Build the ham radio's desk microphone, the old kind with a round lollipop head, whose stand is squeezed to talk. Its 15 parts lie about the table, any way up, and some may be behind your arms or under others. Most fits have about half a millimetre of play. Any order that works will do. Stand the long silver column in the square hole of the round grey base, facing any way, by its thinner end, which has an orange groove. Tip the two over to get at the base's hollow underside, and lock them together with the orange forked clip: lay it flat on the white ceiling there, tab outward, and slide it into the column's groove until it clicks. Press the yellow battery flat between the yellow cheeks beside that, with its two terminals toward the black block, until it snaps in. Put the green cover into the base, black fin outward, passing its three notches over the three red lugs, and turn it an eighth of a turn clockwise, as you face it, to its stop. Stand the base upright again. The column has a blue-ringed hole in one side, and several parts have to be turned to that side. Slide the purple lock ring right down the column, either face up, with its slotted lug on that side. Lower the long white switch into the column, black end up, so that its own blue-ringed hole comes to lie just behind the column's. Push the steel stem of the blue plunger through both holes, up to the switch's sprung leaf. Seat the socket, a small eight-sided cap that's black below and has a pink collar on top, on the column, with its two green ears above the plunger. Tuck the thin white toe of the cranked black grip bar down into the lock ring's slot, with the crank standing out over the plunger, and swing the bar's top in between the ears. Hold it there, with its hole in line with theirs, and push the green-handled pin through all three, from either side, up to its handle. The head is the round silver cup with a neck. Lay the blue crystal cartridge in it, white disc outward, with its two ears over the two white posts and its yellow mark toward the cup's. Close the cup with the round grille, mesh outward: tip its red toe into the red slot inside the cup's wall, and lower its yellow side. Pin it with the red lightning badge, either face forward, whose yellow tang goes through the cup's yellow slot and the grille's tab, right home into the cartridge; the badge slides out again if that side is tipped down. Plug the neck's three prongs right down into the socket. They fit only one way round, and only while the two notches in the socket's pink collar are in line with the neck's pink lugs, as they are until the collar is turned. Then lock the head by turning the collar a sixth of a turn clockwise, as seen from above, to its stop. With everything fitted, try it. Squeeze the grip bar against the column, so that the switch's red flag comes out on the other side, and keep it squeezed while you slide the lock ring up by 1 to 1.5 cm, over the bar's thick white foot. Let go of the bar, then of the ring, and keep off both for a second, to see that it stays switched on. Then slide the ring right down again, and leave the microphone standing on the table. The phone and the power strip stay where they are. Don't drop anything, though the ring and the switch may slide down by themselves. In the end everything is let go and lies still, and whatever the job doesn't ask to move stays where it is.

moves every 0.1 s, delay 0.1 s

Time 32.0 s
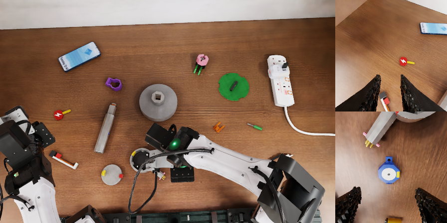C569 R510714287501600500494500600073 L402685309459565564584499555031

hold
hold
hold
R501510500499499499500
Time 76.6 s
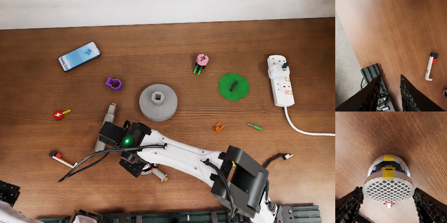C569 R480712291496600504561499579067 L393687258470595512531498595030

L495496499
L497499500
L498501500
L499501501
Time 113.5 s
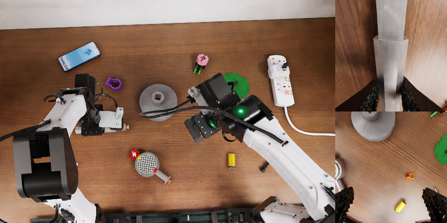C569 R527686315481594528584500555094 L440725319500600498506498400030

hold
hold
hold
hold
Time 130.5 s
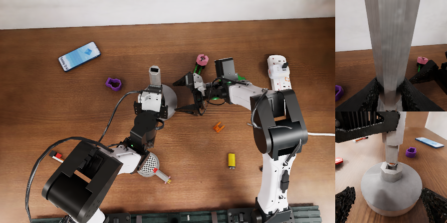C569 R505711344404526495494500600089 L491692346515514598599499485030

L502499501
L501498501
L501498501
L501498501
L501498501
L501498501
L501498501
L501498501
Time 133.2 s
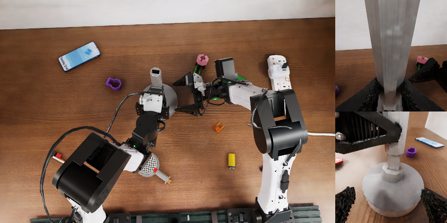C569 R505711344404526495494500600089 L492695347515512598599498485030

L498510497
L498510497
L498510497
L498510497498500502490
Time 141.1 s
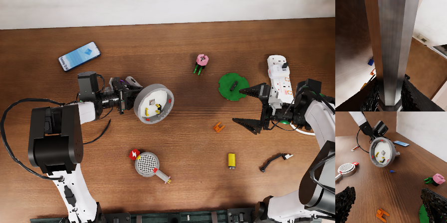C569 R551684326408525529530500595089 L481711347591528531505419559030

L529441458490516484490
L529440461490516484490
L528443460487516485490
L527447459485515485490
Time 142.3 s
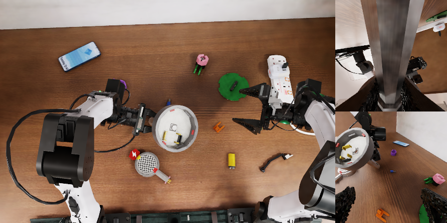C569 R551684327408525529530500595089 L500703316595528486523471593030

L511471497495502488490
L510473499495502489490
L509474499493502490490
L510475499493502490490
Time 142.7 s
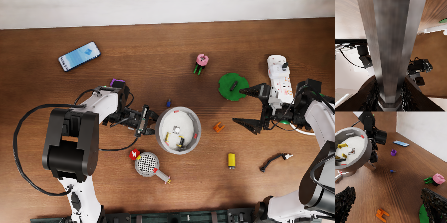C569 R551684327408525529530500595089 L501702312594526476528485595030

L510477503497500490490
L510477502493501492490
L510478500488502494490
L510479505494500493490
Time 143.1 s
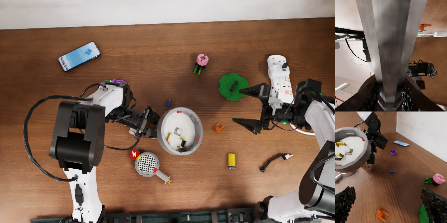C569 R551684327408525529530500595089 L503702307591523464535506593030

L508479511504497491490
L507479511506495491490
L507479511505495491490
L507479511505495491490
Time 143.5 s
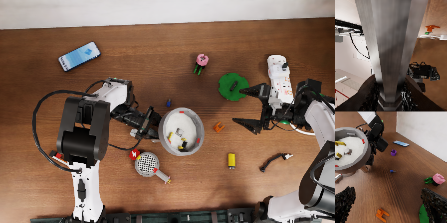C569 R551684327408525529530500595089 L503702307590522462537507593030

L507479511505495491490
L506480510503494492490
L506481509501494493490
L505482508500494494490
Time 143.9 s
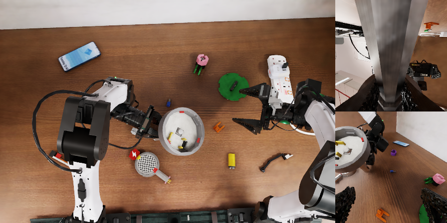C569 R551684327408525529530500595089 L503701308590521463537502593030

L504484507501495495490
L503487505501497496490
L502489503501498498490
L501492502
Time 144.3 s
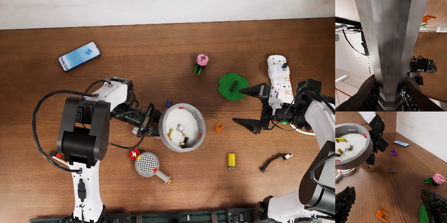C569 R551684326408525529530500595089 L504699310593517466534502594030

L500495501
hold
hold
hold
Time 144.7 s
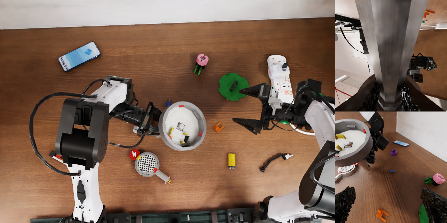C569 R551684326408525529530500595089 L505697310593516467533501594030

hold
L500505500
L500508500
L500509499
L500510498
L500513498
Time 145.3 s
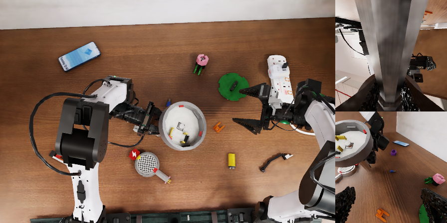C569 R551684326408525529530500595089 L505697311593517468533498594030

L499514497496500501490
L499515496496500501490
L499516496495500501490
L499516495494500501490
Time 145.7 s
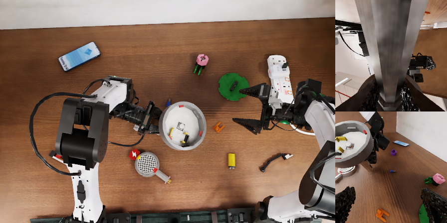C569 R551684326408525529530500595089 L505698311593517468533495594030

L499515494494500501490
L499515494494500501490
L499515494493500501490
L499515494493500501490
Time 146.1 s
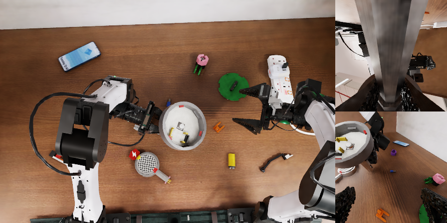C569 R551684326408525529530500595089 L505698312593517469533494594030

L499515494493500501490
L499514494494500501490
L499510495495500501490
L500505498
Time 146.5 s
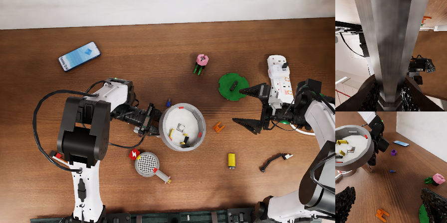C569 R551684326408525529530500595089 L505701310593517468533499594030

hold
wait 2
R495511495495502494500
R490522490489504489500
R489527487482508485500
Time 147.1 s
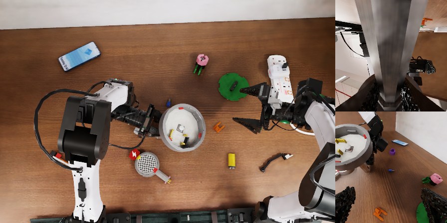C569 R551685327409528531531496595089 L505701310593516468533500595030

R489530487477510484500
R493532491477513482460
R496533492478514481460
R497534492478514481476
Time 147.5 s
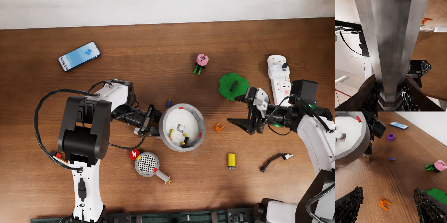C569 R548690325418548533537500593059 L505701310593516468532500595030

R498534493479514480494
R499529498483515479500
R500523503486515479500
R501525501485516479500
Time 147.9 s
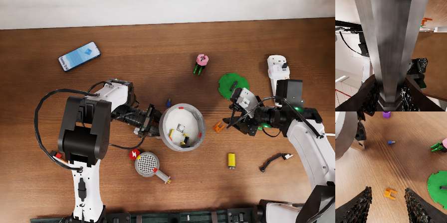C569 R546696323434568531547506588044 L505701310593516468532500595030

R502529500484516478500
R502529498484516478500
R502530498484515479500
R504525499488513484500
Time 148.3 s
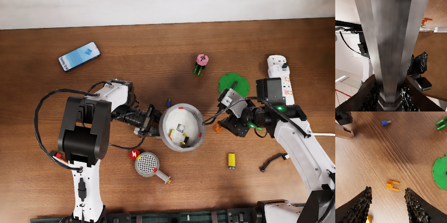C569 R544703322453584526557506582044 L505701310593516468532500595030

R504522500490512485500
R503519499490511485500
R501519498490509486500
R502516500493508489500
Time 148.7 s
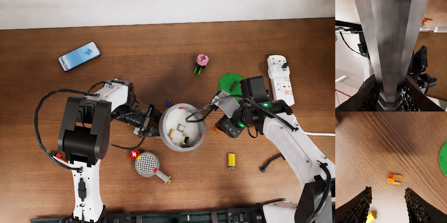C569 R544708321468592521565506576044 L505701310593516468532500595030

R503514500495507490500
R501513499494507490500
R500514498493507489500
R500515498493507488500
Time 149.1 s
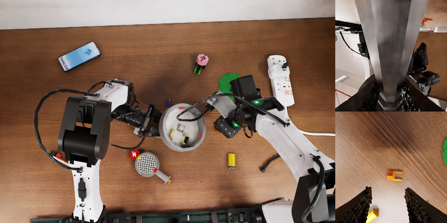C569 R544710320478596517569503572044 L505701310593516468532500595030

R501513499495506490500
R502510500497505493500
R502508500498504496500
R501507500498503497500
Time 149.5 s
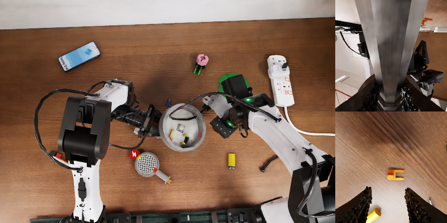C569 R544712320485598514572501569044 L505701310593516468532500595030

R500507500498502497500
R500507500498501497500
R500506499
R500503500
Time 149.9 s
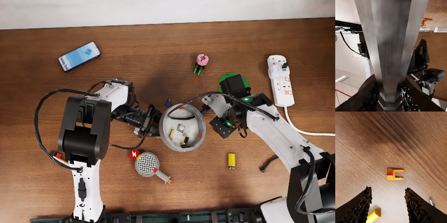C569 R544713320487598513573501568044 L505701310593516468532500595030

hold
hold
hold
hold
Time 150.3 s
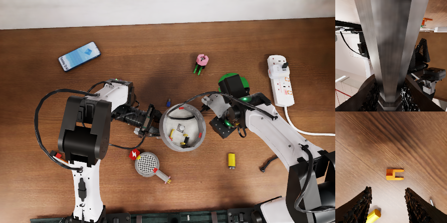C569 R544714320488598513574500568044 L505701310593516468532500595030

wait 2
R500511496498500500500
R501519493
R502524489496500499500
R502526489496500499500
R501524492
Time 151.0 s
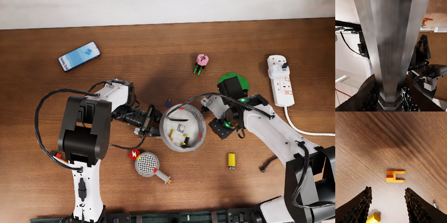C569 R544717319488599512574501568044 L505701310593516468533500595030

R501520494
R501517494
R502516493499500500500
R502516493
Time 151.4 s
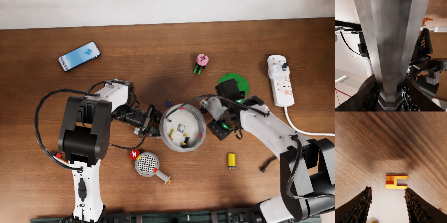C569 R543722320488599512574501568044 L505701310593516468533500595030

R502514492
R501512495
R500510498500500500500
R500509499
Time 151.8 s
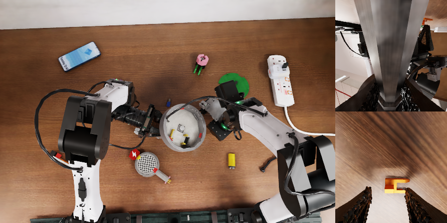C569 R543724320488599512574501568044 L505701310593516468533500595030

R501507497
R502507494
R502506494
R502506494
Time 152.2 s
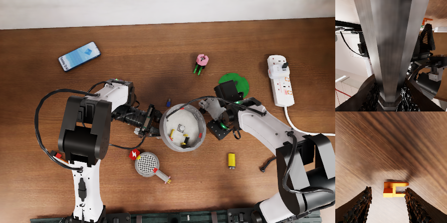C569 R543725321488598513574500568044 L505701310593516468533500595030

R502506494
R501504496
R501502498
hold
